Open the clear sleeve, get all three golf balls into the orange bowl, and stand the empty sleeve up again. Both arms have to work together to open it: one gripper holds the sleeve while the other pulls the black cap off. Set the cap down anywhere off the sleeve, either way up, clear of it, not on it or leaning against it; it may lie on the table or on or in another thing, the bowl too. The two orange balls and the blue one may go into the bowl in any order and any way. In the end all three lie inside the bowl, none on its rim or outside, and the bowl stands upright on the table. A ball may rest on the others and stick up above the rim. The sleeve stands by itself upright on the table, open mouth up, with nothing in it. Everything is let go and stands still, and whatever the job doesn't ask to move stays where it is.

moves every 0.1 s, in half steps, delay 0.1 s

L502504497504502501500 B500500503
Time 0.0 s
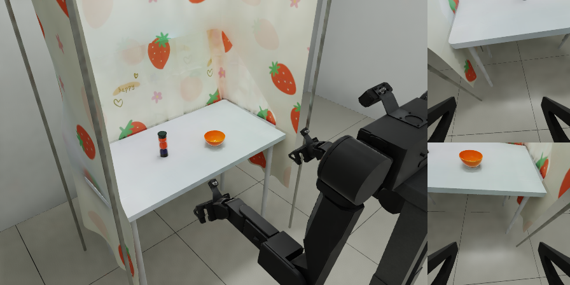C535 R595739571456553573580487558099e671716481 L494745487446558561580512559099e558717390

L505508496508504503500
L512528484513510503500
L518546473518514503500
L515564458516514505500
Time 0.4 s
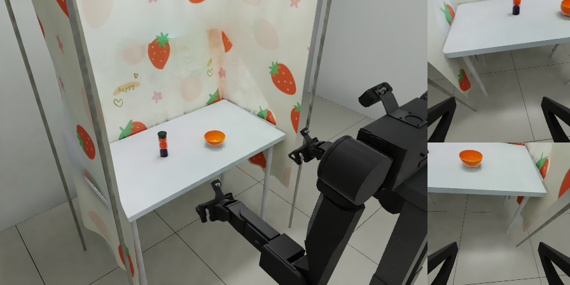C535 R595739571456553573580487558099e671716481 L497746489449546573584507554099e559717386

L513564457519514505500
L512562461519514505500
L511556466516512502500
L508550471509510502500
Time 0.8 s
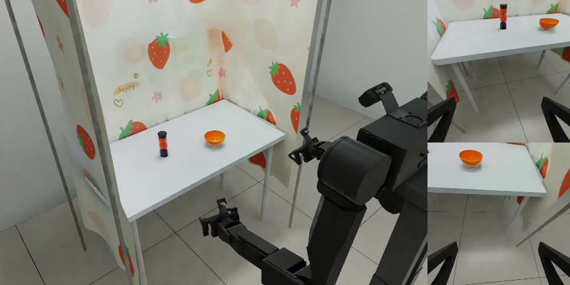C535 R595739571456553573580487558099e671716481 L500754484455529585589502546099e559716380

L508542476506508502500
L508536481506508502500
L508532483504508501500
L503530482502506501500
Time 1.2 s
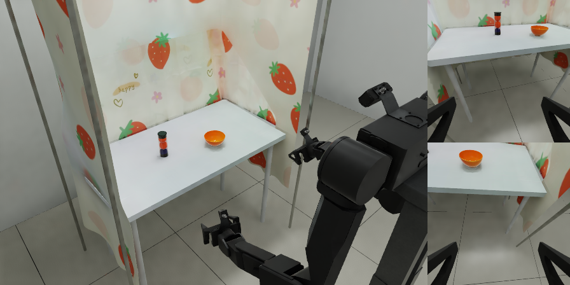C535 R595739571456553573580487558099e671716481 L502759481460521589591500541099e557715378

L501522486503506502500
L500516490
L500516490500504503500
L502512491505506504500
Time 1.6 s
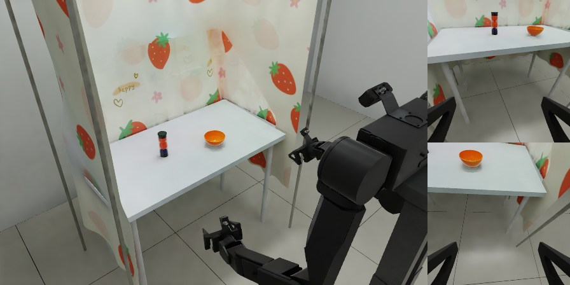C535 R595739571456553573580487558099e671716481 L503761479461517591592498540099e556714378

L501516493
L494512495
L492500501
L490498503
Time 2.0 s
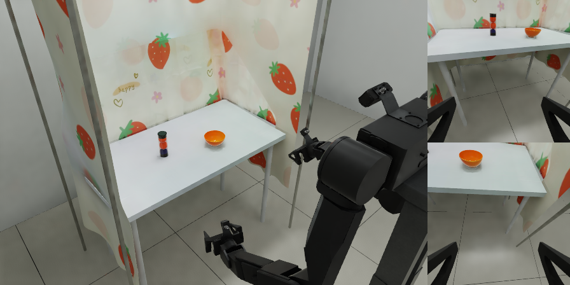C535 R595739571456553573580487558099e671716481 L504763478462516591592497538099e555714377

L492496504
L492496504
L494498501
hold
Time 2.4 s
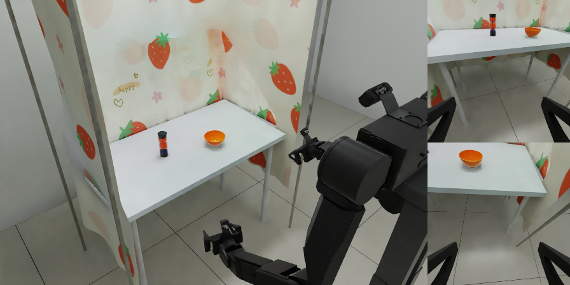C535 R595739571456553573580487558099e671716481 L503763478463516591593499538099e555714378

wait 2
B505499500
B510498499
B515498499
B518497499
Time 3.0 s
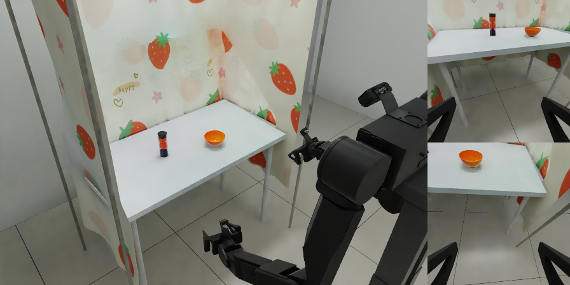C535 R595739572456553573580487558099e670716482 L503763479463516591593499538099e554714379

B520496500
B521496500
B521496499
B521496499
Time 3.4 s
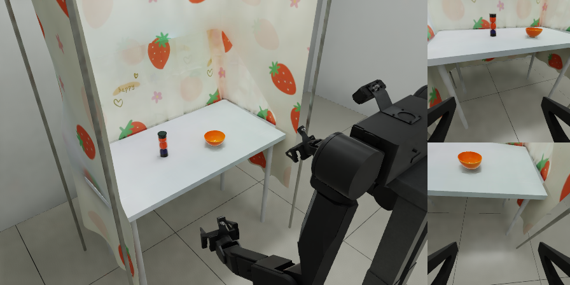C535 R592739577456553573580487558099e668716486 L500763483463516591593499538099e551714383

B521496499
B520496500
B520496500
B520496499
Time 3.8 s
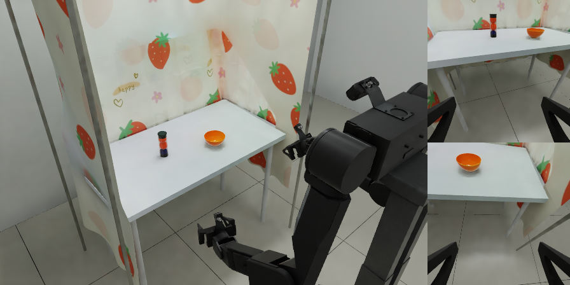C535 R589739582456553573580487558099e665716491 L497763489463516591593499538099e548714388

B520495499
B520495499
B521495499
B521496500
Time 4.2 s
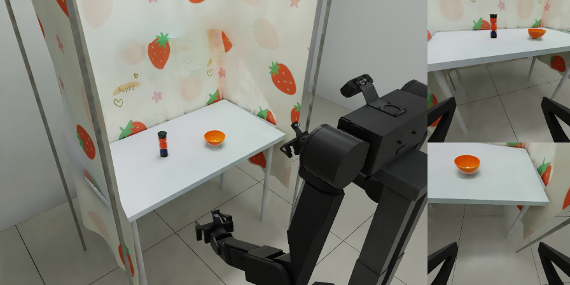C535 R587739585456553573580487558099e663716495 L495763492463516591593499538099e546714392

B521496500
B521496500
B520496499
B520496499
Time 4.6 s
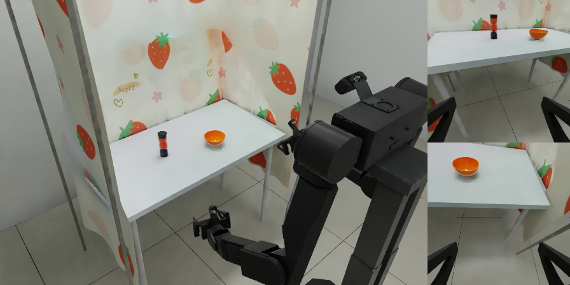C535 R585739590456553573580487558099e660716499 L493763497463516591593499538099e544714396

B520496499
B520496500
B521496499
B521495499
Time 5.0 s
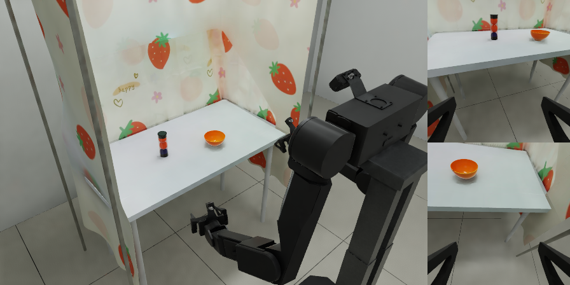C535 R582739594456553573580487558099e658716504 L490763501463516591593499538099e541714401

B521495499
B521495499
B520496499
B520496499
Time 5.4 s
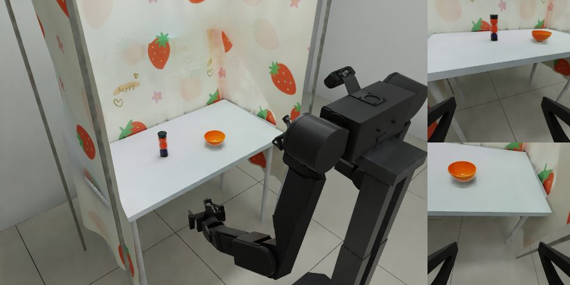C535 R580739599456553573580487558099e655716508 L488763506463516592593499537099e539714405

B520496499
B520496499
B521496499
B521496499
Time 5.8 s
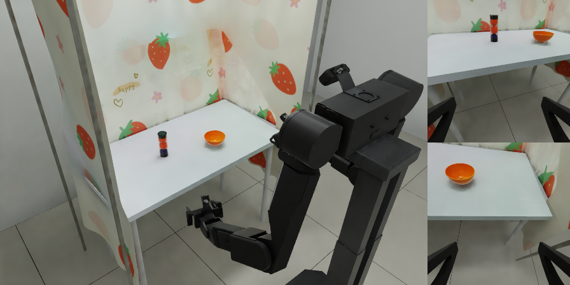C535 R578739603456553573580487558099e653716513 L486763511463516592593499537099e536714410

B521496499
B521495499
B520495499
B520495499
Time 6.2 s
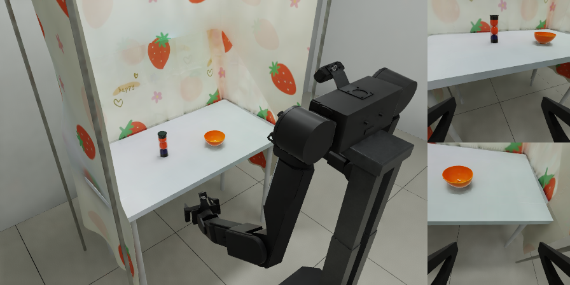C535 R575739609456553573580487558099e650716518 L483763516464516592593499537099e533714415

B520496499
B520496499
B521496499
B521496500
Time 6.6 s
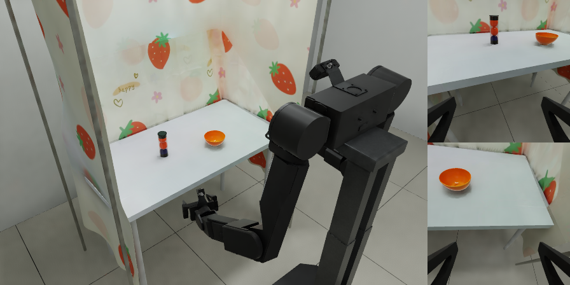C535 R573739613456553573581487558099e648716521 L481763520464516592593499537099e531714419

B521496500
B521496499
B520496499
B520496499
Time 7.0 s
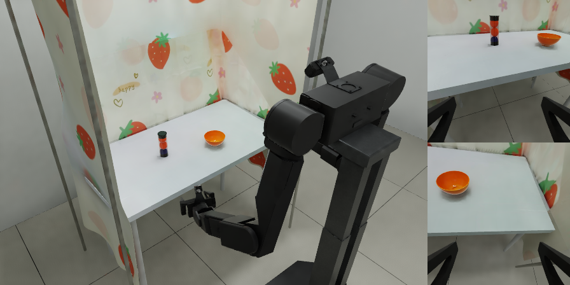C535 R571739617456553573581487558099e646716526 L478763525464516592593499537099e529714424

B520496499
B520495499
B521495499
B521495499
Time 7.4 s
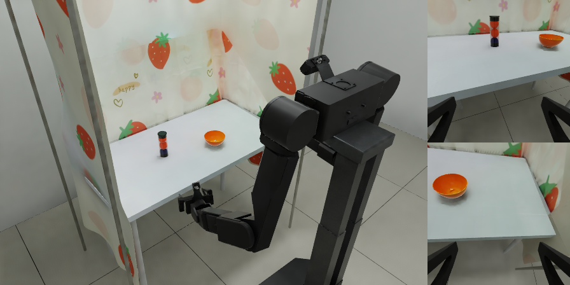C535 R569739622456553573581487558099e643716531 L476763530464516592593499537099e526714429

B521496499
B521496499
B520496499
B520496499
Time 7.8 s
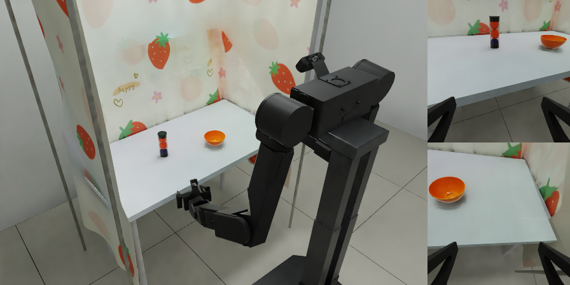C535 R566739627457553573581487557099e641716535 L474763535464516592593499537099e523714434

B520496499
B520496499
B521496499
B521496499
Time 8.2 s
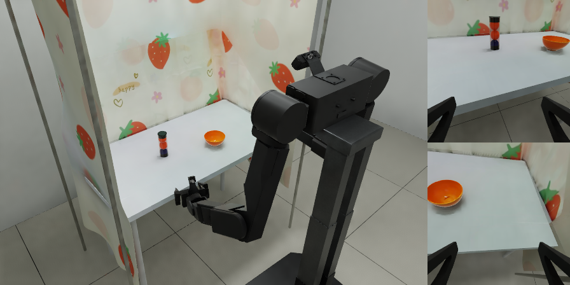C535 R564739631457553573581487557099e639716540 L471763539464516592593499536099e521714438

B521496499
B521495499
B520495500
B520495500
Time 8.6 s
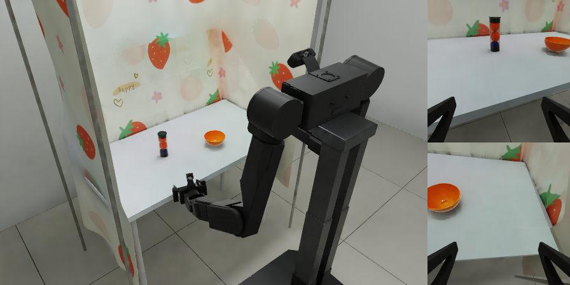C535 R562739635457553573581487557099e637716544 L469763544464516592593499536099e519714442

B520496499
B520496499
B521496499
B521496499
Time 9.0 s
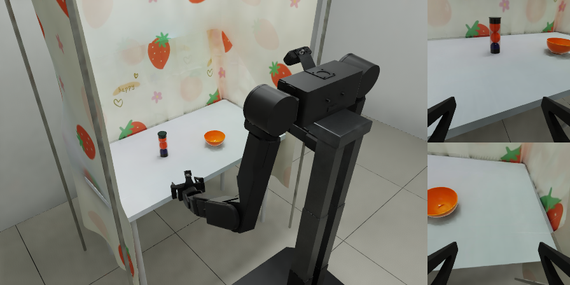C535 R560739640457553573581487557099e634716548 L467763548464516592593499536099e516714447

B521496499
B521496499
B520496499
B520496499
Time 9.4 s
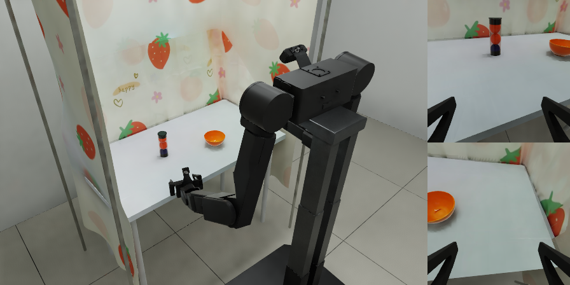C535 R558739645457553573581487557099e632716553 L464763553465516592593499536099e514714451

B520496499
B520495499
B521495499
B521495499
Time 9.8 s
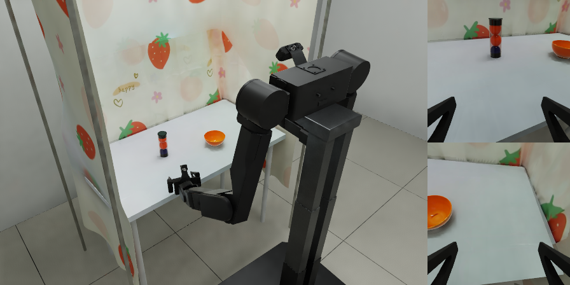C535 R556739649457553573581487557099e630716557 L462763558465516592593499536099e511714456

B521496499
B521496499
B520496499
B520496499
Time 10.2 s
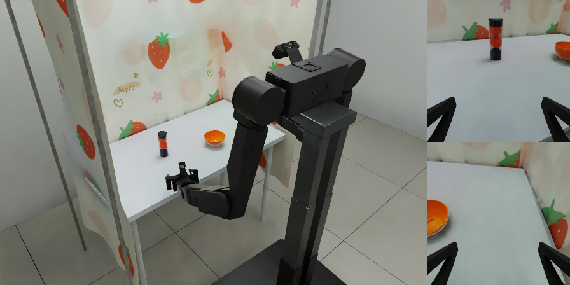C535 R554739654457553573581487557099e627716562 L460763563465516592593499536099e509714461

B520496499
B520496499
B521496499
B521496499
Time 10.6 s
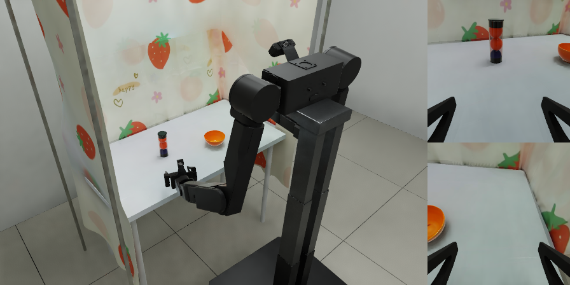C535 R551739659457553573581487557099e625716567 L457763568465516592593499536099e506714466

B521496499
B521496500
B521495500
B520495499
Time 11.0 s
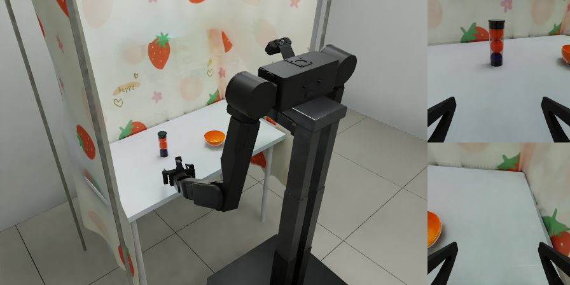C535 R549739663457553573581487557099e623716571 L455763572465516592593499535099e504714471

B520495499
B520496499
B520496499
B521496499
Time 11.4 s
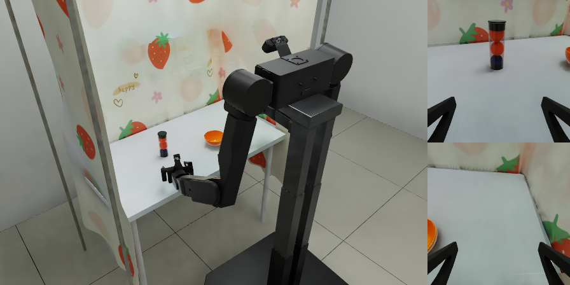C535 R547739667458553574582487556099e621716575 L453763577465516592594499535099e502714475

B521496499
B521496499
B521496499
B520496499
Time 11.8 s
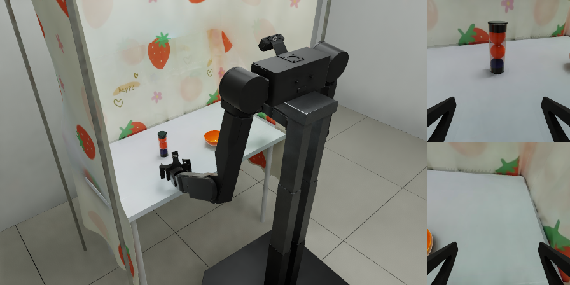C535 R545739672458553574582487556099e618716579 L451763581465516592594499535099e499714479

B520496499
B520496499
B520496499
B521495499
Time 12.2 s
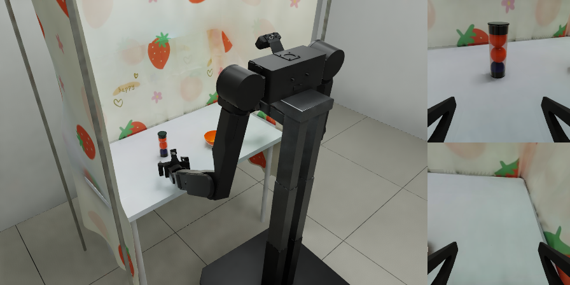C535 R543739677458553574582487556099e616716584 L449763586466516592594499535099e497714484

B521495499
B521495499
B521496499
B520496499
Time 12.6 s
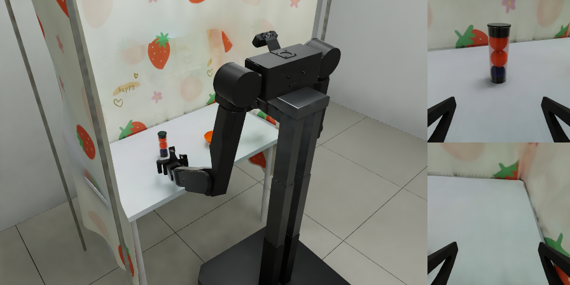C535 R541739681458553574582487556099e614716588 L446763591466516593594499535099e494714489

B520496499
B520496500
B520496499
B521496499
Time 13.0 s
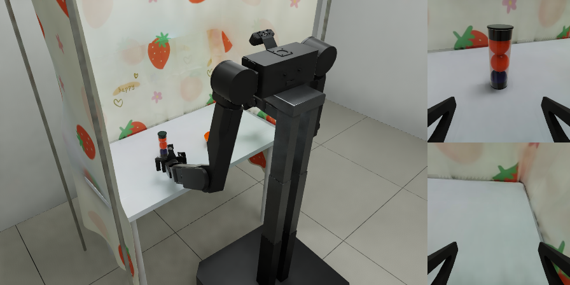C535 R538739686458553574582487556099e611716593 L444763596466516593594499535099e492714494

B521496499
B521496499
B521496499
B521496499
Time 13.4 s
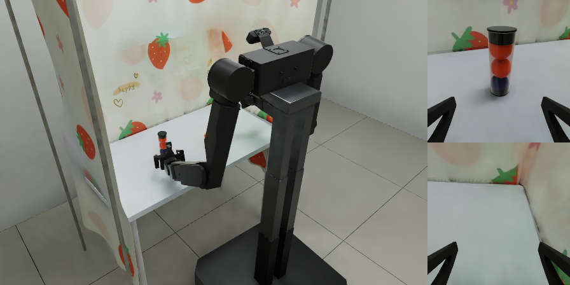C535 R537739690458553574582487556099e609716597 L442763600466516593594499535099e490714498

B520495499
B520495499
B520495499
B516496500
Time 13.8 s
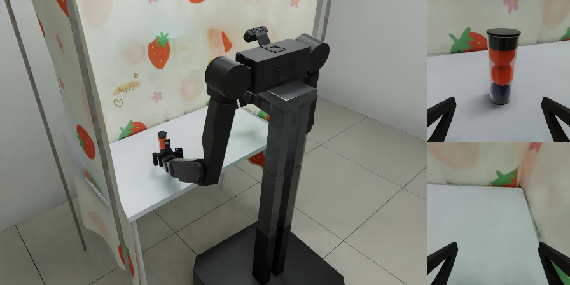C535 R534739696458553574582487556099e607716602 L439763606466516593594499534099e487714503

B511498500
B506498500
hold
hold
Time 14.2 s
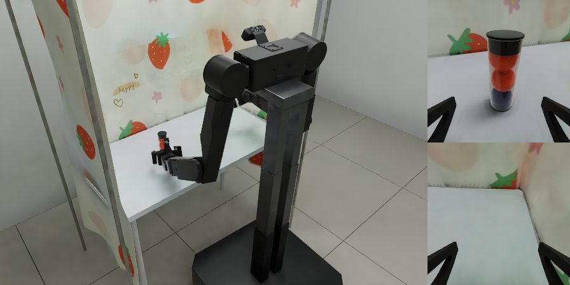C535 R534739697458553574582487556099e606716604 L439763607466516593594499534099e486714506

hold
L497502510
L496506522
L494510543
L494512553503500500500
L501512553
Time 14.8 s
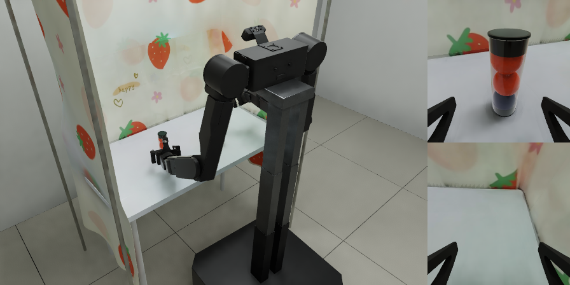C535 R534739697458553574582487556099e606716604 L436764614466515593594500534099e483714510

L508516533
L505514524500500497479
L504514522498500499479
L503508530501500498489
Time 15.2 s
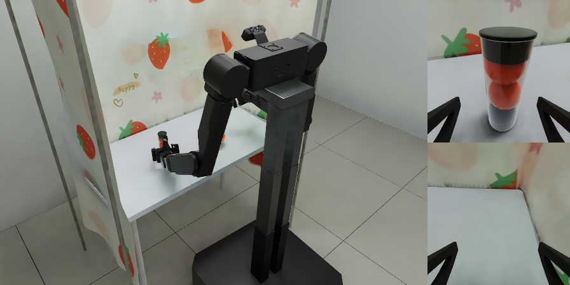C535 R534739697458553574582487556099e606716604 L435766616466516593594500535077e482714516

L505504531
L506508526
L508508520
L508506520498502499496
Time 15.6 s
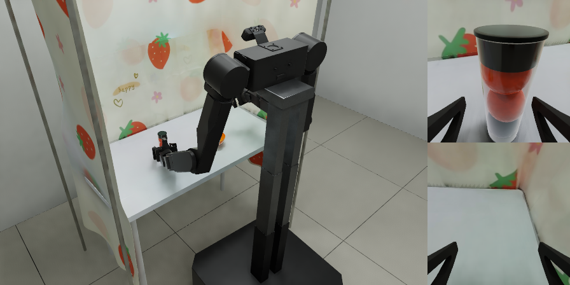C535 R534739697458553574582487556099e606716604 L434767620466515593594500535076e480714520

L508504523
L506502519
L508500516501500498460
L509502511501500498460
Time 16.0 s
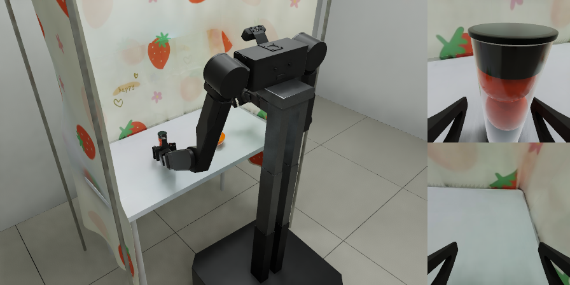C535 R534739697458553574582487556099e606716604 L434767622466515593594500534052e479714522

L512504511501500498460
L510504510501500498460
L510504510501500498460
L510504507500500497460
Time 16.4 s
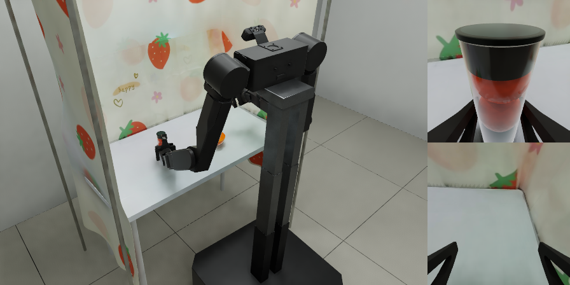C535 R534739697458553574582487556099e606716604 L434767622466515593594500535046e479714522

L508504503
L506502502
L504502501
L504502501
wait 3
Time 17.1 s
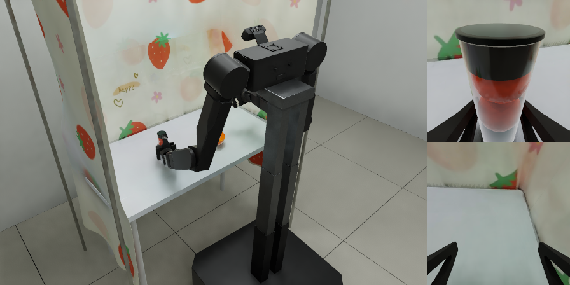C535 R534739697458553574582487556099e606716604 L434767623466515593594499535046e480714523

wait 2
R488498489500496500500 L503496500
R478496476498490499500 L506492502
R459492458497482498500 L510484503502502501490
R447490444497478500500 L513480499
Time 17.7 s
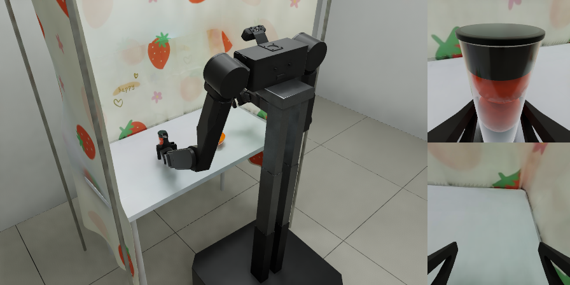C535 R530739694455554571579487560099e606717604 L436767624467517593594499534046e481714523

R445492440497478500500 L508476499503502502490
R444496437496478499494 L511472505505506504490
R439492434494476501494 L513470509505508504490
R438490433494476501500 L515470511505510504490
